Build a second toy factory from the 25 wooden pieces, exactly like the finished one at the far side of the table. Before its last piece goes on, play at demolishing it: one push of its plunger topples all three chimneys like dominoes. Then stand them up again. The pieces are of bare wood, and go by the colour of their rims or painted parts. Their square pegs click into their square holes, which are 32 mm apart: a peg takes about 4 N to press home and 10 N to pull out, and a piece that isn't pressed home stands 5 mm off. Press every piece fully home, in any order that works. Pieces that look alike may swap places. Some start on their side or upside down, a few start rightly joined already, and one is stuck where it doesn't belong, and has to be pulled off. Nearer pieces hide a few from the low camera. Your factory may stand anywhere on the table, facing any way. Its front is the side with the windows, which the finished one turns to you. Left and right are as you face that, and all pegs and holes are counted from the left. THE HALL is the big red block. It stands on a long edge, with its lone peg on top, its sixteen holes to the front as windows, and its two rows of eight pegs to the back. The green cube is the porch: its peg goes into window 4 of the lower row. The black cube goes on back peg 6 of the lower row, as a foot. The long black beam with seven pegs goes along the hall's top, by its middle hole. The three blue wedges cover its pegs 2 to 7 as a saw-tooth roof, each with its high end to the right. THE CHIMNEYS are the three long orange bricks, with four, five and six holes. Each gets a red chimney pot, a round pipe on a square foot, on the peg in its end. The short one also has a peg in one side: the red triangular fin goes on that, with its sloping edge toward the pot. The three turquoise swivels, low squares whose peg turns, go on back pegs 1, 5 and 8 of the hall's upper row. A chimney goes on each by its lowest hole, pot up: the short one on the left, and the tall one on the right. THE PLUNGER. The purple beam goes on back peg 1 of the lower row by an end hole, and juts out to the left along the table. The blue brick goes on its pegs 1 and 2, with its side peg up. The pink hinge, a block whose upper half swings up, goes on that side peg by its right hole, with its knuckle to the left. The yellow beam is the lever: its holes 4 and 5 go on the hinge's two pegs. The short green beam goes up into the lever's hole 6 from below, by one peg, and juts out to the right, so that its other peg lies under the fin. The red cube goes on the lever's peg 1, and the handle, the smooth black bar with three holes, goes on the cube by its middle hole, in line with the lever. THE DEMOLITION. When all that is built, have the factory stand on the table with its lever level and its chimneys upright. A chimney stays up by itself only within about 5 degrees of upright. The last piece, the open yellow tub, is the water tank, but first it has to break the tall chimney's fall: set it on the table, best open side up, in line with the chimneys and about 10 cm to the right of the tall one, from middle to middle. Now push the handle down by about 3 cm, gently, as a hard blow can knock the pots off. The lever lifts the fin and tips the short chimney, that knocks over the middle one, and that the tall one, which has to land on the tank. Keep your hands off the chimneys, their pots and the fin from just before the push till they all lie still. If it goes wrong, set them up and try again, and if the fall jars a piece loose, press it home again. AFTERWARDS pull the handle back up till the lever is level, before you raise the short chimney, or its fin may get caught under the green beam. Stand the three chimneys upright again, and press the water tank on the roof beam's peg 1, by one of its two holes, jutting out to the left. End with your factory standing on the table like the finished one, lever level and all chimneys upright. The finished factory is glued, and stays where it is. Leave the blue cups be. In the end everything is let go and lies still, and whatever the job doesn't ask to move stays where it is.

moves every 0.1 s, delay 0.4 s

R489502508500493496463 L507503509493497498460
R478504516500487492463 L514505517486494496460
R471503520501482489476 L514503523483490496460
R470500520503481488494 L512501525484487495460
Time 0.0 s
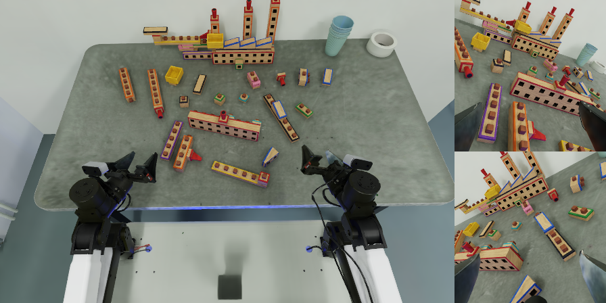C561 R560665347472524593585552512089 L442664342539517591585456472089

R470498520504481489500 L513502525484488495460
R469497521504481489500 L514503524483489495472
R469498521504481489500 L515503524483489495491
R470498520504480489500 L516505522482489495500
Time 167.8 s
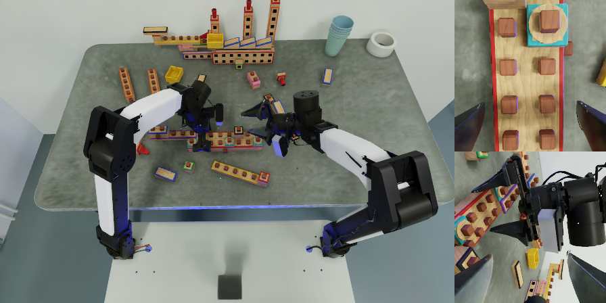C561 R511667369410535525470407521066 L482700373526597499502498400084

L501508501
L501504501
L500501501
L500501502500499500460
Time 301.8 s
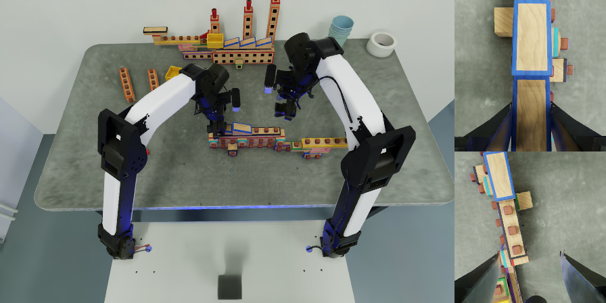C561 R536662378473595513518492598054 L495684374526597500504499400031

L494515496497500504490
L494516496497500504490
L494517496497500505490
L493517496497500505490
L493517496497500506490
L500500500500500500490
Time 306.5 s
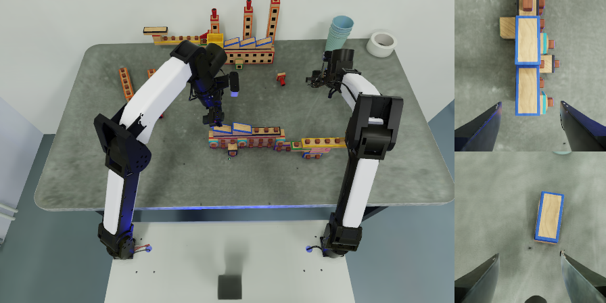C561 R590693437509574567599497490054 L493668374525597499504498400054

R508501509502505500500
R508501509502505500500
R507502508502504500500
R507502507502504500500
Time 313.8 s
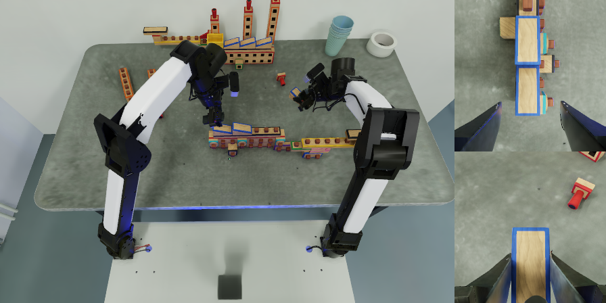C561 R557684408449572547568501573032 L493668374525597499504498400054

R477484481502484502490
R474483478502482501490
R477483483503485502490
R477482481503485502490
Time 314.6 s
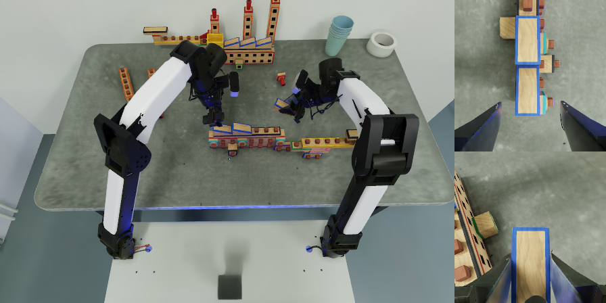C561 R542679392436573524538502593032 L493668374525597499504498400054

R478484481503485503490
R480487483502487503490
R483489485502488502490
R481490485502488502490
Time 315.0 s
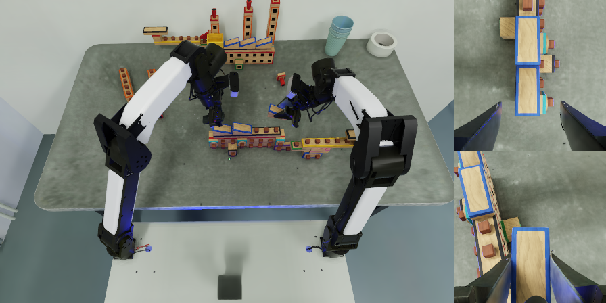C561 R536677385432573513521502598032 L493668374525597499504498400054

R484491487502490503490
R489492492501493503490
R492493496501497503490
R494496498501499503490
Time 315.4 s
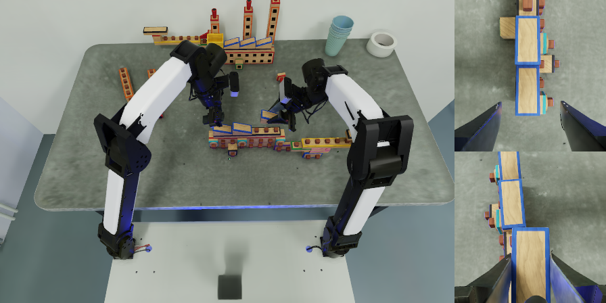C561 R529675378431572502504502600032 L493668374525597499504498400054

R494498499502499503490
R494497499502499503490
R493496499502499503490
R493497499502499503490
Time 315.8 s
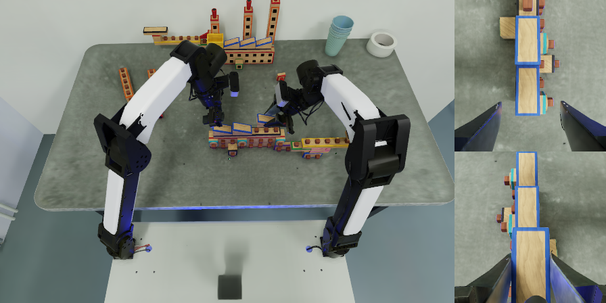C561 R527675375431572497498502600032 L493668374525597499504498400054

R494497499
R494497499
R495494500
R495492501
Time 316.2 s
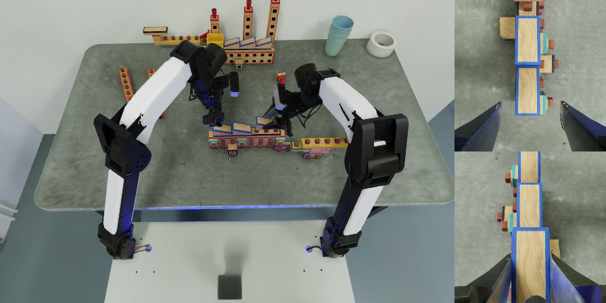C561 R526677375431572497497501600032 L493668374525597499504498400054

R496491500
R496491500
R496491500
R496491500
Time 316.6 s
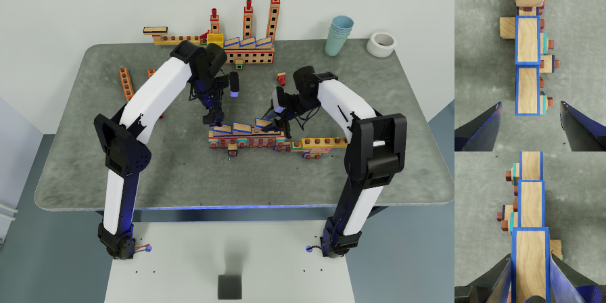C561 R526679374431572497496501600032 L493668374525597499504498400054

R497493500
R498495501
R499497501
hold
hold
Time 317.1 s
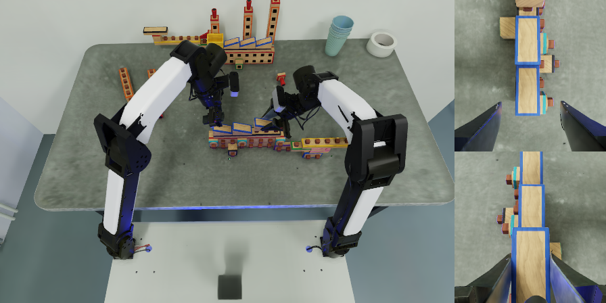C561 R525678374430571497496500600032 L493668374525597499504498400054

hold
R499502501
R499505501500501499490
R499508501
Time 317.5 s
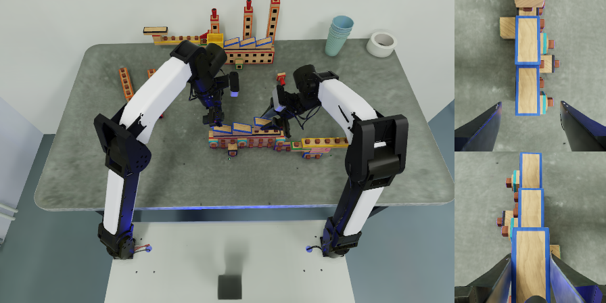C561 R525677374429570497496500600032 L493668374525597499504498400054

R500511500
R500512500
R500512500
R501510499
R502507499
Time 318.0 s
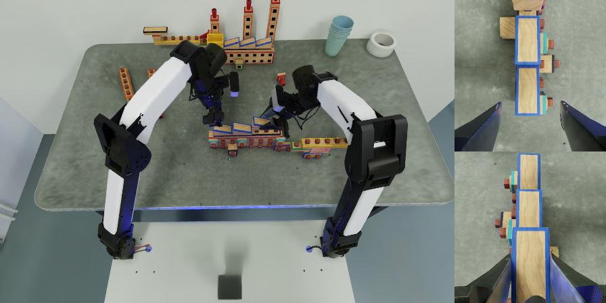C561 R524678375429570498497499600032 L493668374525597499504498400054

R502506499
R502506500
R502507500
R502508499
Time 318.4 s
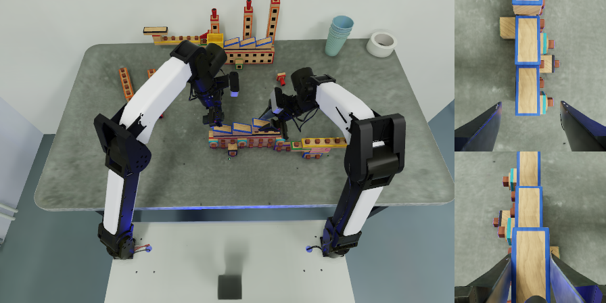C561 R523680375429570499497499600032 L493668374525597499504498400054

R502508499
R502507500
R501507501
R501508501
R501507500
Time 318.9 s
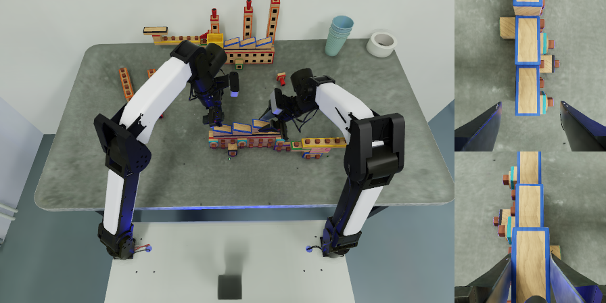C561 R523681375429570498497499600032 L493668374525597499504498400054

R501507500
R502510499499500497490
R503513499499500496490
R504513498499501496490
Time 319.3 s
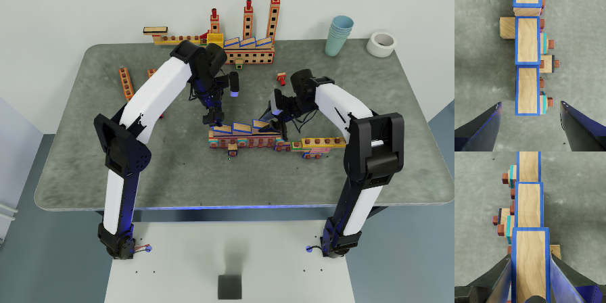C561 R523682375428570498497499600032 L493668374525597499504498400054

R505516498498501495490
R506518497497501493490
R506517497497500493490
R507520497497501492490
R509522496497501491490
R509522497497501491490
R510524497497501491490
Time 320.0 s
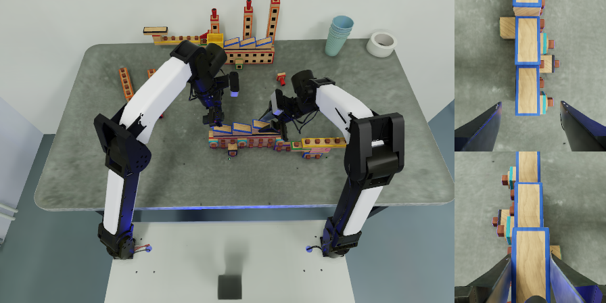C561 R523682375427569499498500600032 L493668374525597499504498400054

R511526496497501490490
R511529496496501489490
R500500500500500500490
hold
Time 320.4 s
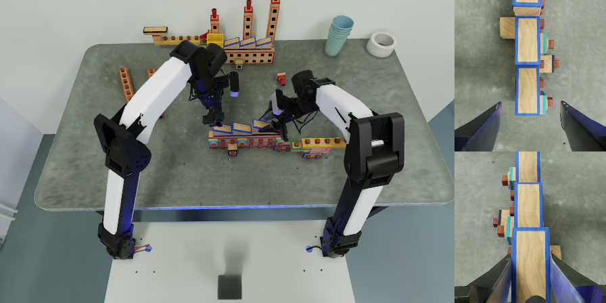C561 R523682375427568499498500600032 L493668374525597499504498400054

R500503499
R500504499
R500500499
R500496499
R504497500500499497490
R508498501500499496490
R511500502500499496490
R511502502500499496490
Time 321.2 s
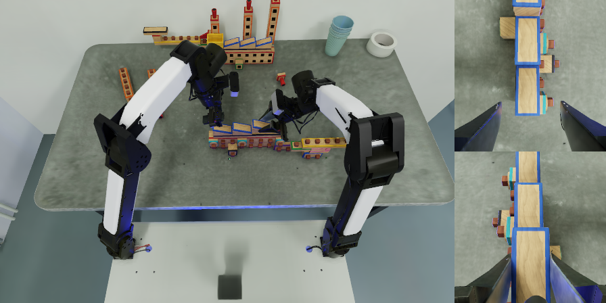C561 R523682375427568498498500600032 L493668374525597499504498400054

R509503501500499496490
R505502500500500497490
R502502500
R501502499
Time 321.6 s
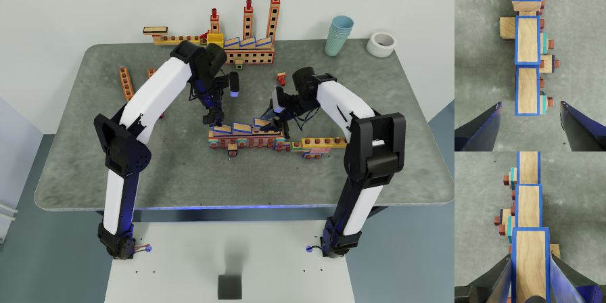C561 R525680375429570497497500600032 L493668374525597499504498400054

R500502499
R499502499
R499502498
R500502498
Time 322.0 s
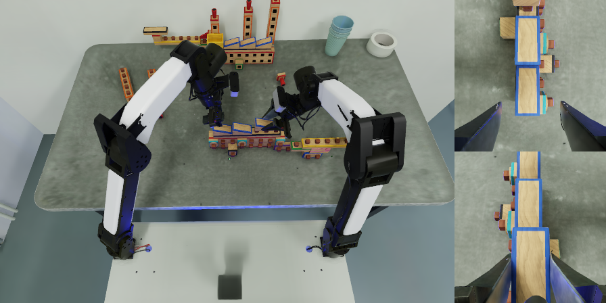C561 R526680375430571497496500600032 L493668374525597499504498400054

R501502499
R501503500
R501503500
R501502500
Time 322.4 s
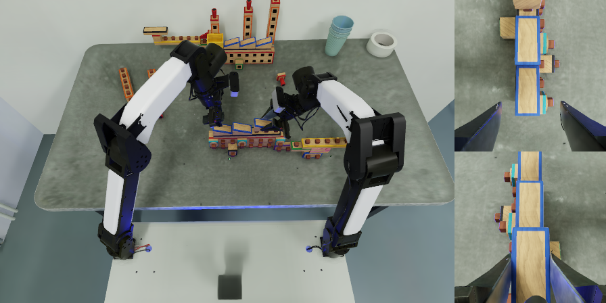C561 R525680375430571497496500600032 L493668374525597499504498400054

hold
hold
R500501499
R499502499
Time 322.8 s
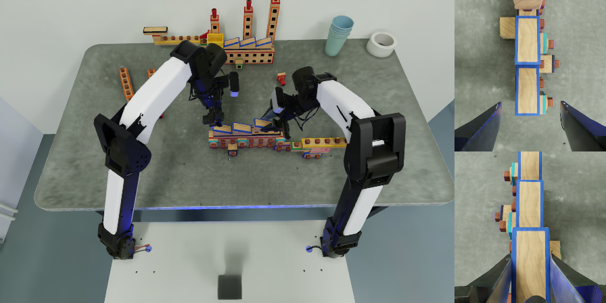C561 R525680375430572497496500600032 L493668374525597499504498400054

R498502500
R498501500
R498502500
R498502500
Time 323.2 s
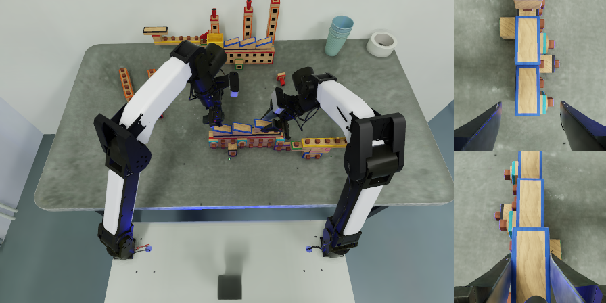C561 R525681375431572497496500600032 L493668374525597499504498400054

hold
hold
R500501500
hold
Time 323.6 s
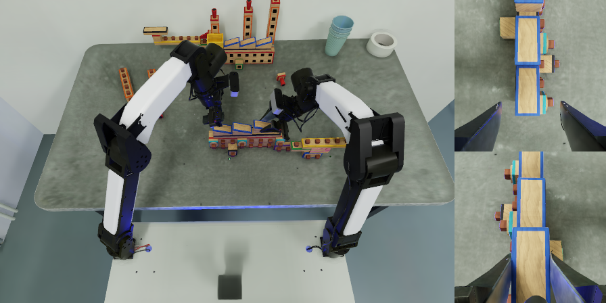C561 R525681375431572497496500600032 L493668374525597499504498400054

R500502500
R500503500
R500504500
R500504500
R499505500
R499506500
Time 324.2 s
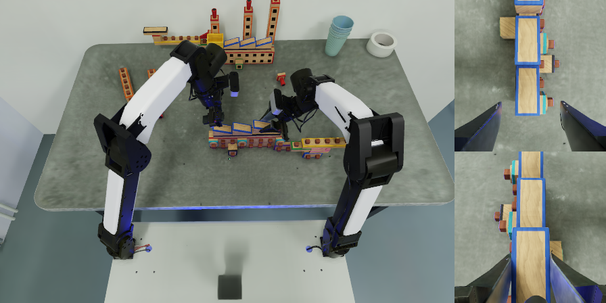C561 R524682375431572497496500600032 L493668374525597499504498400054

R500505500
R500503500
R500502500
hold
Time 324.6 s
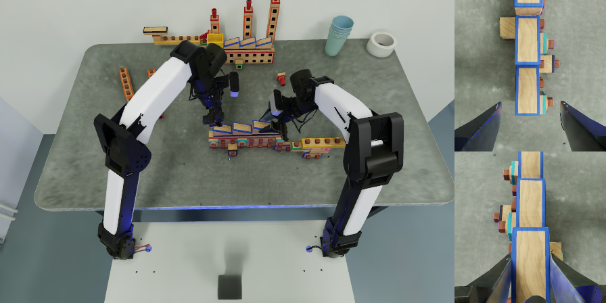C561 R524682375430571498496499600032 L493668374525597499504498400054

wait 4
R501502499
R502504499499501499490
R503506498
R503508498498501499490
R504510498498501498490
R505512497497501496490
R505512497497500496490
